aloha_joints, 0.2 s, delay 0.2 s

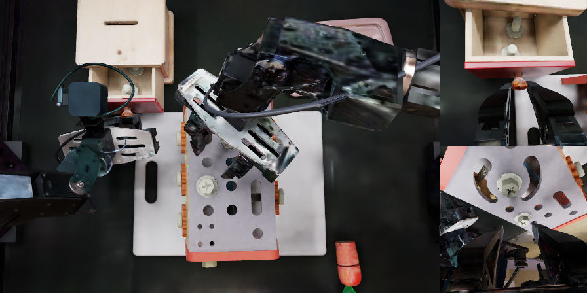R joints -15 17 -14 23 77 114, 41 18 208, -34 25 -91, -66 -75 4, 40. L joints -2 2 47 -122 -51 43, 127 174 56, 63 -10 -77, 2 -99 14, 17. Camera 1 4 698, 12 1 -99, 0 -100 -1
[-0.037, 0.035, 0.816, -2.124, -0.897, 0.749, 0.29, -0.257, 0.297, -0.237, 0.408, 1.345, 1.984, 0.66]

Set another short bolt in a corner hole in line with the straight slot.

[-0.132, 0.041, 0.822, -2.159, -0.940, 0.696, 0.00, -0.327, 0.326, -0.381, 0.323, 1.462, 2.147, 0.80]
